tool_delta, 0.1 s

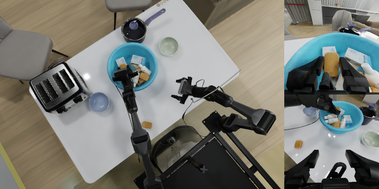R 191 1075 210, -65 73 22, 31 -1 95, 75. L -120 1149 356, -20 47 86, 97 -4 24, 40. Camera 1258, 0 99 16, 100 0 0

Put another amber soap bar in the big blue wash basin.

R490502512501497502500 L536497495503515503494
